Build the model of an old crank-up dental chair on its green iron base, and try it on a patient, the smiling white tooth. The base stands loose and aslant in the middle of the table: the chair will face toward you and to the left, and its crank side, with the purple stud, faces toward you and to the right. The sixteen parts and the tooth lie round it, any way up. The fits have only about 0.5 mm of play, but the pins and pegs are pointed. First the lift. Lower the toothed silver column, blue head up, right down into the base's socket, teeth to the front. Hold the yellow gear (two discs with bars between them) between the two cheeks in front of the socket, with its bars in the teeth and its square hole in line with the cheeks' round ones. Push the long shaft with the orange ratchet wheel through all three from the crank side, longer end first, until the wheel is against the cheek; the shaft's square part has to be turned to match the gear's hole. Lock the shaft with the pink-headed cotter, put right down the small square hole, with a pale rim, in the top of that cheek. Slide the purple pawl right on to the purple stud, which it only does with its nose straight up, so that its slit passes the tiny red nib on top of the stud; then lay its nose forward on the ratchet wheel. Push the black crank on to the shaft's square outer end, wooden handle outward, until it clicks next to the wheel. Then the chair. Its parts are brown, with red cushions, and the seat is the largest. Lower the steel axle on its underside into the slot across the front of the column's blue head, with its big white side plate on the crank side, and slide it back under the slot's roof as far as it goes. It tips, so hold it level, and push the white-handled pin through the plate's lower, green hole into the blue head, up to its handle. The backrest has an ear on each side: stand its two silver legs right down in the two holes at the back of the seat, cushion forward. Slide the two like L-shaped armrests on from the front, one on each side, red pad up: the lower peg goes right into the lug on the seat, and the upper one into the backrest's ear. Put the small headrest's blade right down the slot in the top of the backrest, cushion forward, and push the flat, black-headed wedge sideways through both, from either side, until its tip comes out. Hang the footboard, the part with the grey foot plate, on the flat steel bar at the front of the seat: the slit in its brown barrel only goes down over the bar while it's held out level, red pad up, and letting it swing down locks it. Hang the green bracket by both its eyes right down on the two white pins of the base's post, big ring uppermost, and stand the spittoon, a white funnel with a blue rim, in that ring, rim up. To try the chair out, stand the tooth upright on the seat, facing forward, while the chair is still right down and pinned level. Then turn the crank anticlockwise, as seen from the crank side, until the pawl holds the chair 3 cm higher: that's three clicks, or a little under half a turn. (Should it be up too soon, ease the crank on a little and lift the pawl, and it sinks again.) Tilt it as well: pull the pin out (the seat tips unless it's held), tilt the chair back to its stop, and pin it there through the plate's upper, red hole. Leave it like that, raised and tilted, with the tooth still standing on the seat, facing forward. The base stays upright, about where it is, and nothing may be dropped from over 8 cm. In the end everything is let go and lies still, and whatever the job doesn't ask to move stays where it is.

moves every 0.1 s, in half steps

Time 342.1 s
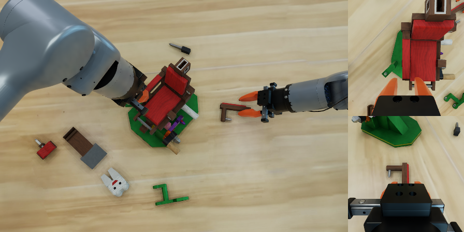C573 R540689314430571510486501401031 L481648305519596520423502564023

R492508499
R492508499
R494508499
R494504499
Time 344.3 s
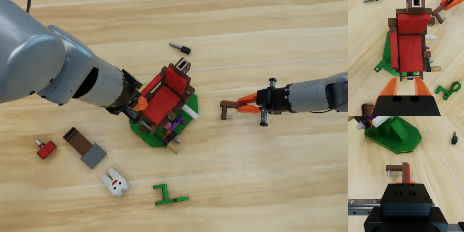C573 R538685313429569512488505401014 L481642299529594517428509569023

R497484496509496505490 L501480478499506492500
R498486498507498505490 L499480480501506492500
R496486498507498505490 L501480478501506494500
R498488498510498503490 L501482476501506494500
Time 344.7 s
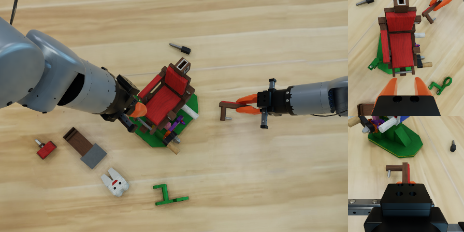C573 R537683312426566515490510401014 L482639294534593516432513572023

R498488498510496503490 L501484474501506494500
R497488496510496503490 L501482474501506492500
R496488498510498503490 L503482474501508492500
R497488496510496503490 L501482476503506494500
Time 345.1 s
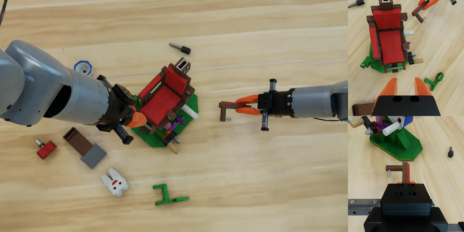C573 R536681312425564517492517402014 L482636289539591515436516575023

R497488496510496503490 L503482476503506494500
R497490496508498503490 L503484476501506494500
R495490495508498503490 L503486476501506494500
R495488495510496503490 L505486474503508494500
